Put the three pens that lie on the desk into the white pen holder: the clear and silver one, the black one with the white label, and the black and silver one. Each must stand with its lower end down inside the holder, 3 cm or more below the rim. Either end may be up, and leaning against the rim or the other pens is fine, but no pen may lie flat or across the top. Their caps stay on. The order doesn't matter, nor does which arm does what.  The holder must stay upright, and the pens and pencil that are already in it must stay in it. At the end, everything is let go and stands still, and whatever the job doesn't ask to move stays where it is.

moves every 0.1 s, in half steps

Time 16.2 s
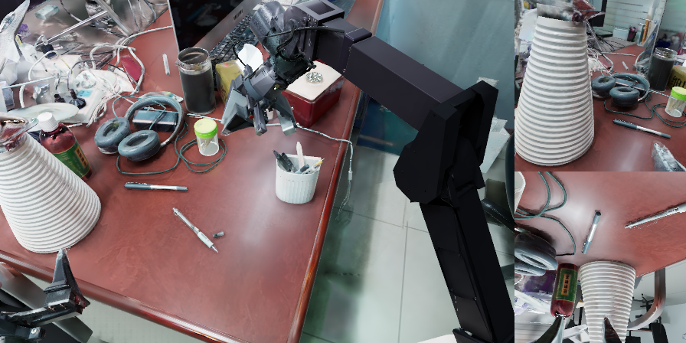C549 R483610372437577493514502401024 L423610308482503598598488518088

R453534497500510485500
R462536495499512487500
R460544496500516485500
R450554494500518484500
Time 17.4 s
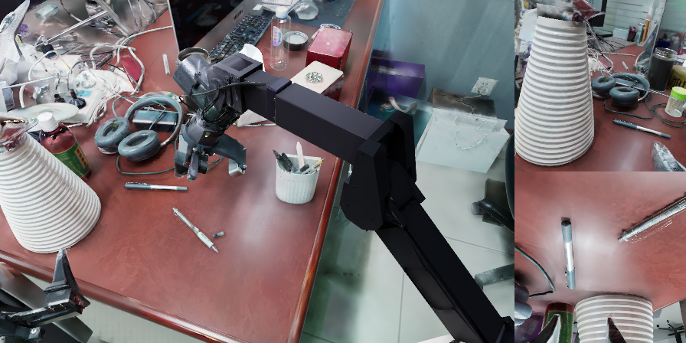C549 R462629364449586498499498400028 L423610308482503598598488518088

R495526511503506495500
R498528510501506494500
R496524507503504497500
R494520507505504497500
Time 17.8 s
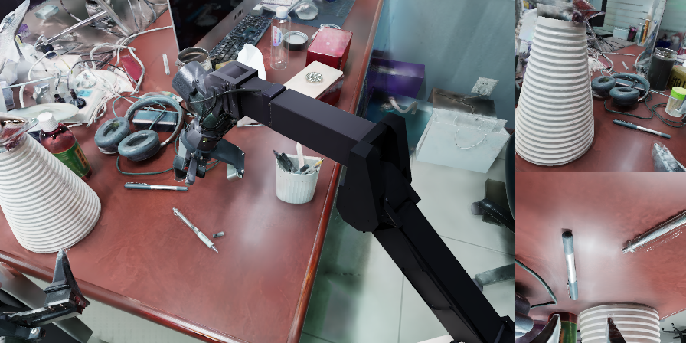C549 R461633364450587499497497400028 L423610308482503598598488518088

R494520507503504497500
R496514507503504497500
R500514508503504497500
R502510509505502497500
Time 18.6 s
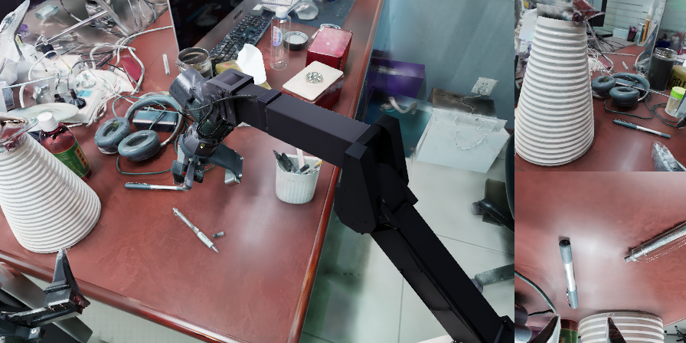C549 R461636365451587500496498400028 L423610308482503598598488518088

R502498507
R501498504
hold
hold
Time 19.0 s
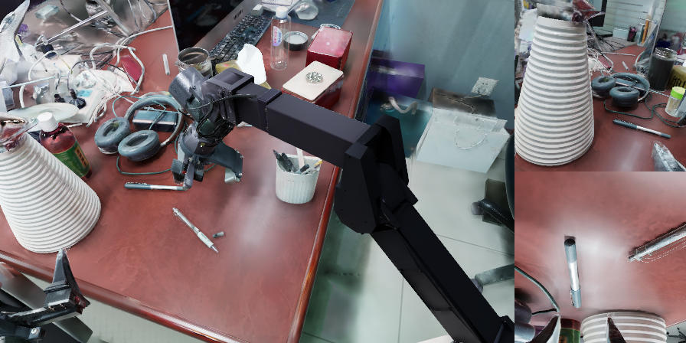C549 R461635365451587501496499400028 L423610308482503598598488518088

R498522508
R495542513498502501500
R495540511
R496540509
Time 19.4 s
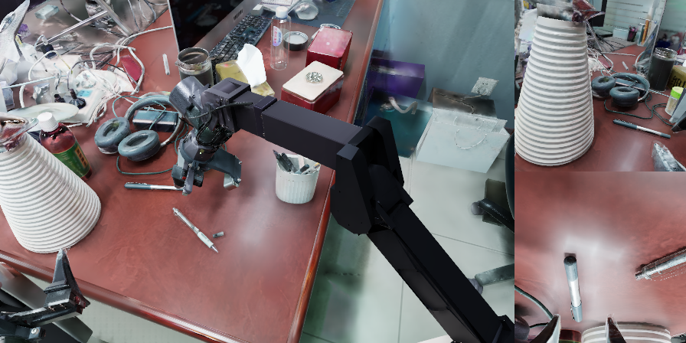C549 R460640366451587501496499400028 L423610308482503598598488518088

R495532511
R495534511
R497524505
R495520503
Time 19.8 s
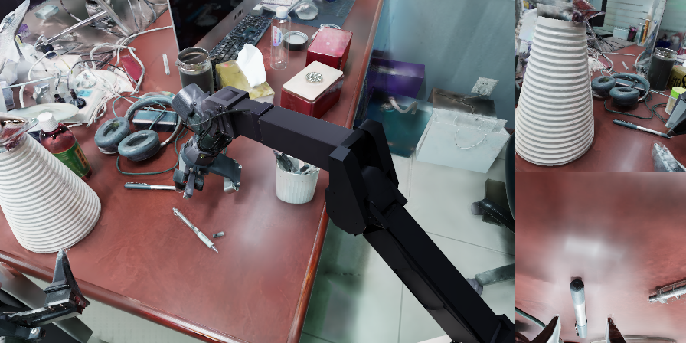C549 R459645368451587501495499400028 L423610308482503598598488518088

R495518503
R495522503499500504500
R498520501
R496514501
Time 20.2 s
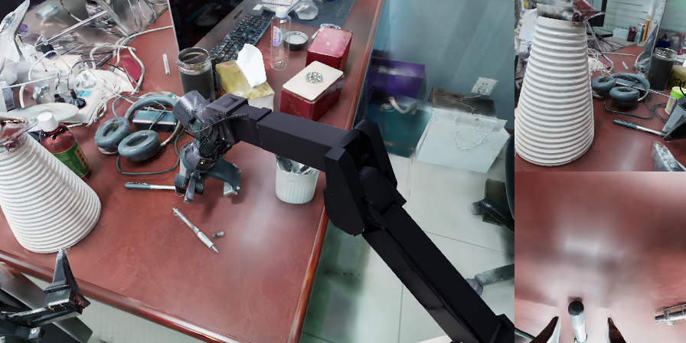C549 R459649368451587501495498400028 L423610308482503598598488518088

R493510502
R496514501
R498514500498500500472
R499510498498500500472
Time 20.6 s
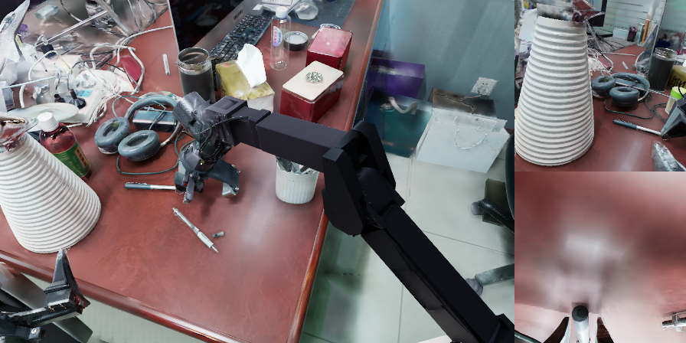C549 R458650369450586502495499400012 L423610308482503598598488518088

R499506498498500500485
R499504498498500500492
R500504498498500500492
R500504498498500500492
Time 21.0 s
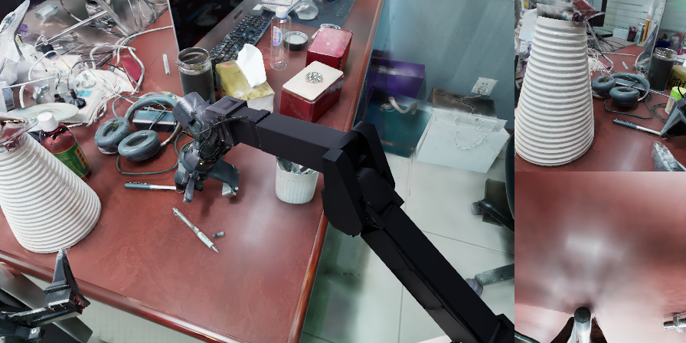C549 R458650369450586502495499400009 L423610308482503598598488518088

R500504498
R500504498
R500504498
R500504498
R500504498
hold
R502504499
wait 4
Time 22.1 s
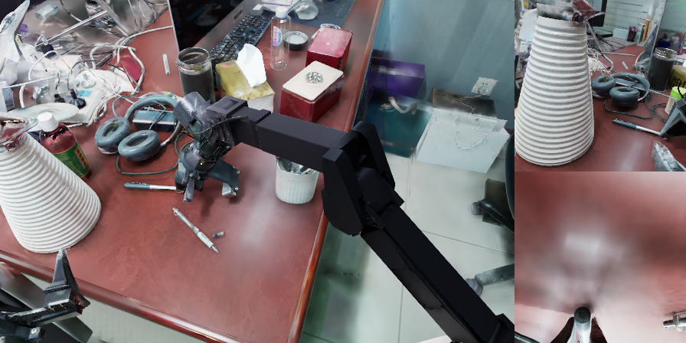C549 R458650369449586501495498400009 L423610308482503598598488518088

hold
hold
R503474497
R505448495501498496492
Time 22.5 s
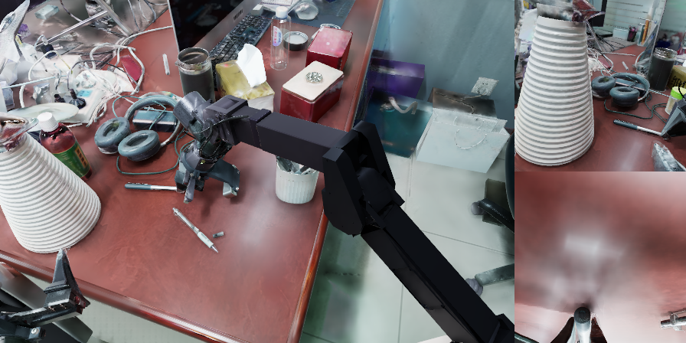C549 R459649369451587501495498400009 L423610308482503598598488518088

R520414486509494488492
R527392476517490482492
R541400469523488475492
R549408471526486471492
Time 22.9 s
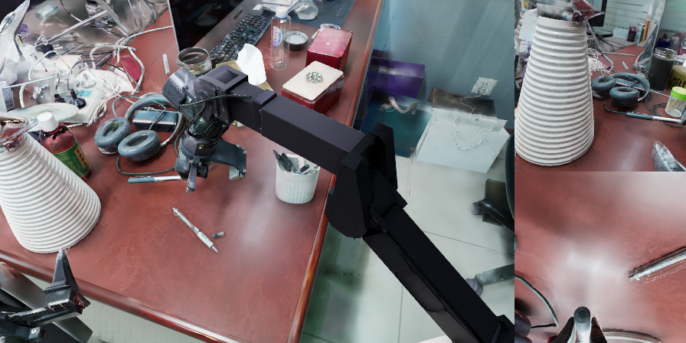C549 R465634364464593507500507400009 L423610308482503598598488518088

R558424482527486468492
R565432487527486466492
R566432490527486468492
R565430494529486468492
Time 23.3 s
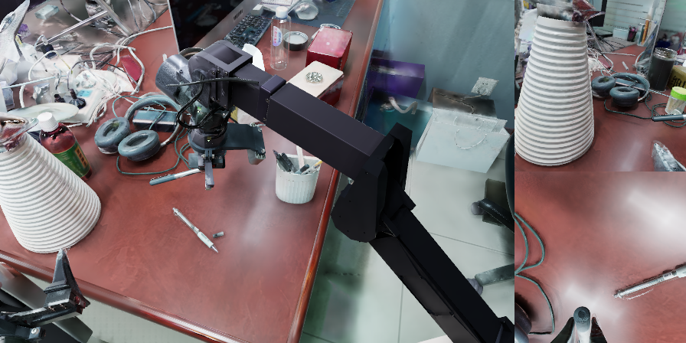C549 R477624362485597518512520403009 L423610308482503598598488518088

R562436493529484468492
R562442491527484468492
R562442493527486468492
R561440495527486466492
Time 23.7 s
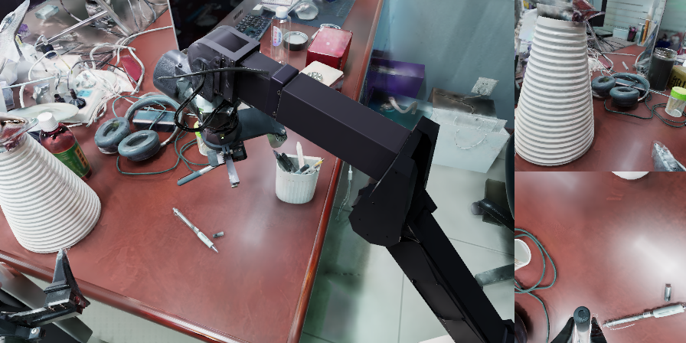C549 R488615359504595532526530408009 L423610308482503598598488518088

R561440495527486466492
R563442495527486466492
R563440497529486466492
R560438500529486466492
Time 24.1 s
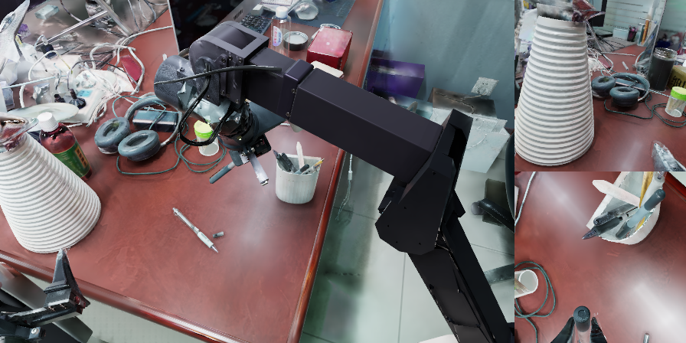C549 R499607357522586546542534416009 L423610308482503598598488518088

R556440500529486468492
R556442500526488469492
R548448500523490473492
R541454500520490476492
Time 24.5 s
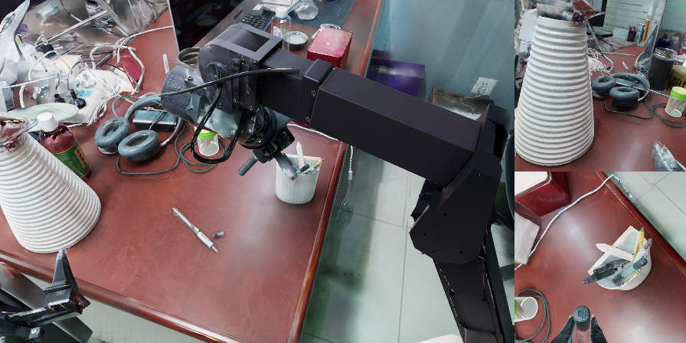C549 R509600356533574559555535424009 L423610308482503598598488518088

R524468502514494487492
R509476504509496496492
R501482504506498501492
R499484504
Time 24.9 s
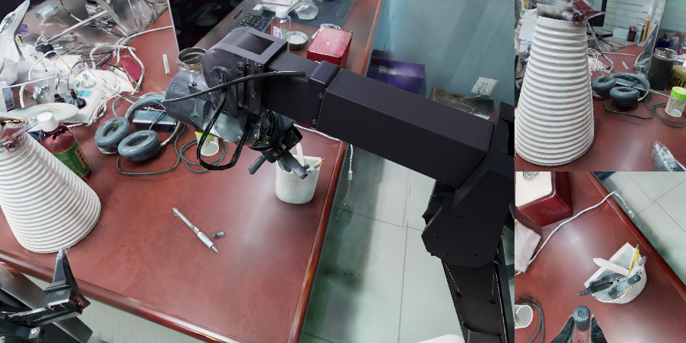C549 R511598356536571561558534426009 L423610308482503598598488518088

R499484504505500503492
R501482504505500503492
R501486502
R500492502
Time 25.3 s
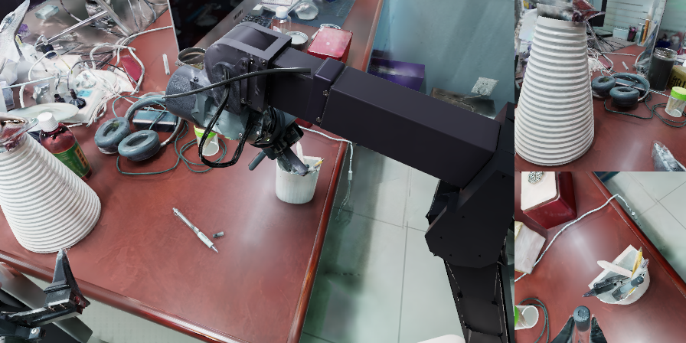C549 R511596356535570562558536427009 L423610308482503598598488518088

hold
hold
hold
hold
R506488501502496490492
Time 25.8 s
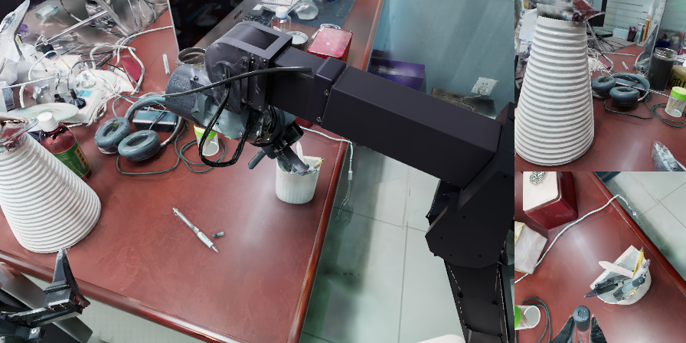C549 R511596357535570563558537427009 L423610308482503598598488518088

R514476503502492482492
R525464506503484470492
R532460510503480462492
R536462511506478460492
